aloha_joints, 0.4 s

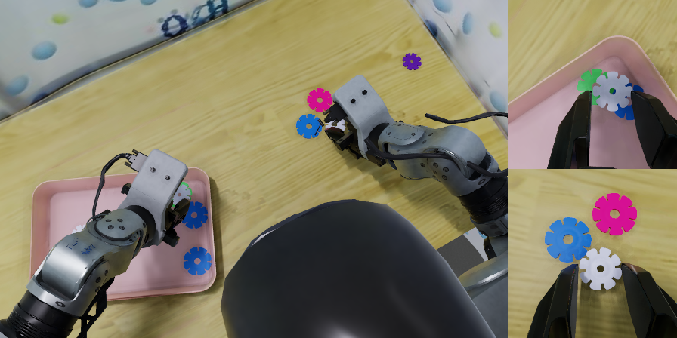R joints -17 -37 1 -25 53 68 -12, 279 -178 31, 62 16 -77, 24 -97 -1, 30. L joints -53 69 -46 -25 -74 55 2, 264 94 60, 35 -45 -82, -79 -61 0, 30. Camera 87 48 713, 25 -11 -96, -39 -92 0
[-0.920, 1.208, -0.807, -0.439, -1.284, 0.953, 0.038, 0.37, -0.300, -0.648, 0.010, -0.437, 0.924, 1.188, -0.215, 0.36]

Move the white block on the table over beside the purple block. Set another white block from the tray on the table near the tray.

[-0.963, 1.101, -0.808, -0.450, -1.388, 1.025, 0.192, 0.34, -0.278, -0.660, -0.062, -0.376, 0.928, 1.171, -0.218, 0.33]
